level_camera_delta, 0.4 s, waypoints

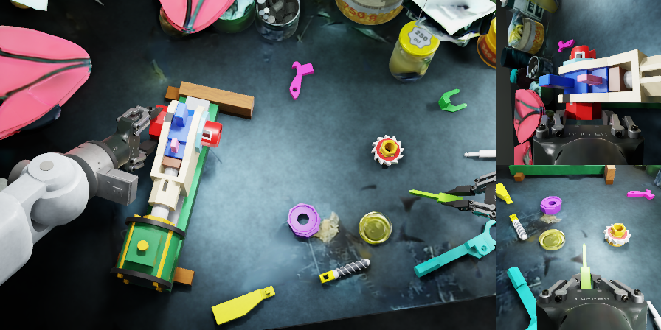R 359 1237 335, -69 71 15, 22 1 98, 16. L -156 1153 446, 40 69 60, -16 70 -69, 56. Camera 1278, 0 95 31, 100 0 0

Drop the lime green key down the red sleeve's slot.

R498477502501500500484 L502501499500500500459
